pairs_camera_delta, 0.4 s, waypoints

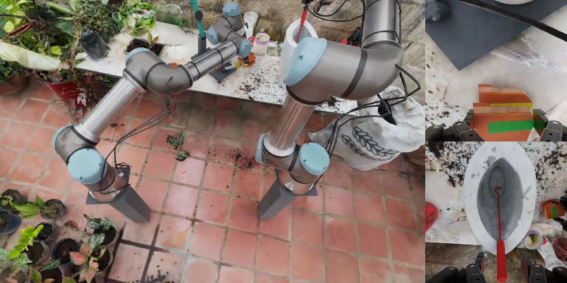R 421 -569 994, 0 14 99, -100 -8 1, 51. L 183 -473 1319, 33 41 85, -19 -85 48, 76. Camera 947, 2 -49 -87

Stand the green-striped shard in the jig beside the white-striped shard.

R: position x=+0 y=+0 z=-1 rotation rx=+0.4 ry=+0.1 rz=+0.0 grip=-1 | L: position x=+0 y=-1 z=-2 rotation rx=-0.1 ry=+0.4 rz=-0.2 grip=-40
